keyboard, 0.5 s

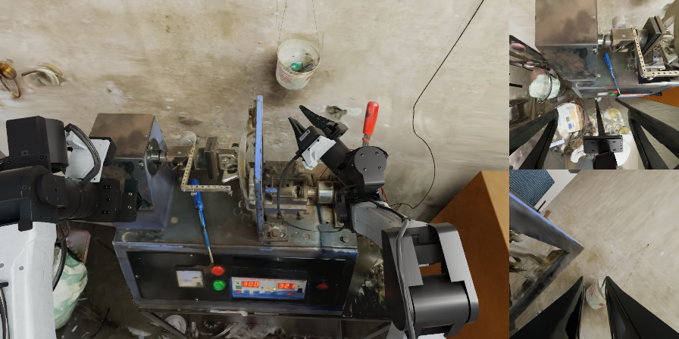R 77 580 495, -64 -23 73, 63 -71 32, 31. L -272 552 290, 3 89 45, 100 -1 -6, 98. Camera 861, -2 85 53, 100 3 0

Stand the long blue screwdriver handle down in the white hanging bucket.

R> a7 f22 s54 i3 q8 l10 x1
